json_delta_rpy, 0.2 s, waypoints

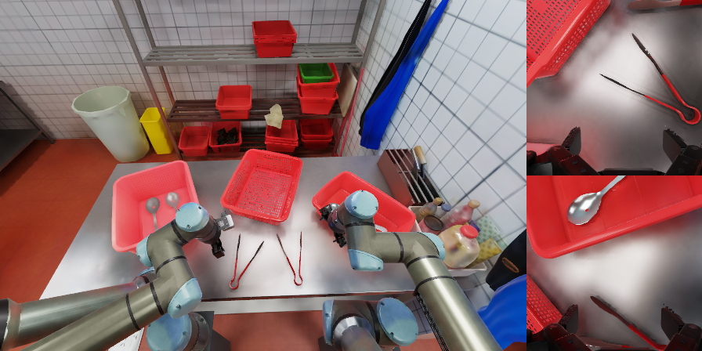R 300 -205 216, 27 1 -96, -89 -38 -25, 87. L 285 222 196, 24 -6 -97, -91 -35 -21, 88. Camera -94 53 986, 66 -1 -75, -3 -100 -1

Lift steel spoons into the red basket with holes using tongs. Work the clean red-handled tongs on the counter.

{"right": {"position": {"x": -17.1, "y": 40.5, "z": -46.8}, "rotation": {"roll": -5.4, "pitch": 3.5, "yaw": 24.3}}, "left": {"position": {"x": -20.9, "y": -36.5, "z": -52.9}, "rotation": {"roll": -4.1, "pitch": 5.3, "yaw": 23.7}}}
